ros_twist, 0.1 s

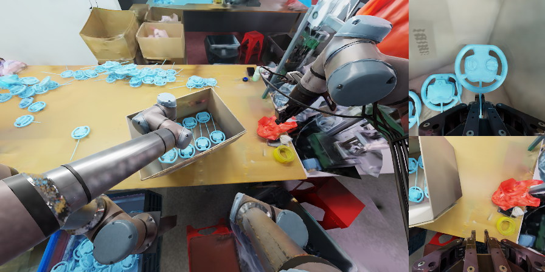R 380 -330 353, 0 0 -100, 24 -97 0, 20. L 424 190 92, -15 15 -98, 1 99 15, 5. Camera 75 18 755, 51 -5 -86, -5 -100 3

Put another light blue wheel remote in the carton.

right_twist: {linear: {x: 0.000, y: 0.000, z: 0.000}, angular: {x: 0.00, y: 0.00, z: 0.00}}
right_gripper: {position: 0.019}
left_twist: {linear: {x: -0.002, y: 0.005, z: -0.006}, angular: {x: -0.03, y: 0.01, z: 0.03}}
left_gripper: {position: 0.000}
